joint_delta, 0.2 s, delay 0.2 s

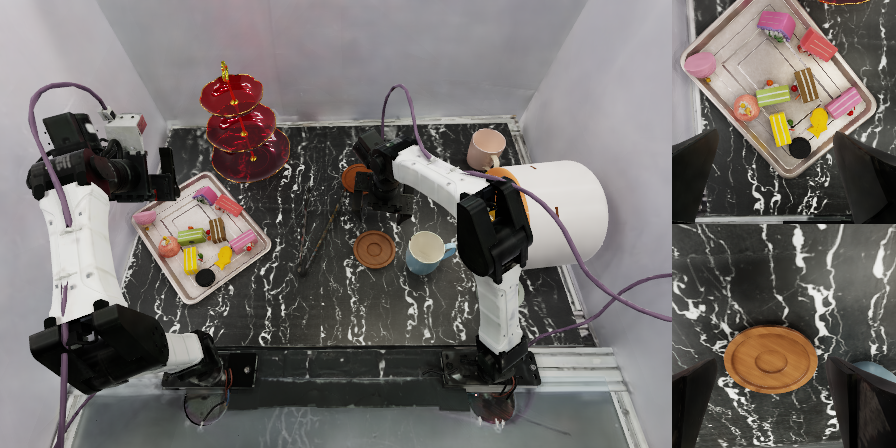R joints 33 119 98 -59 8 39, 354 -87 73, 22 -3 -98, -13 -99 0, 87. L joints 23 78 84 -58 15 17, 312 397 258, 66 -1 -75, 0 -100 1, 94. Camera -125 9 848, 51 2 -86, 0 -100 -2

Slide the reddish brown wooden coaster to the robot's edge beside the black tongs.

R507520489512497512499
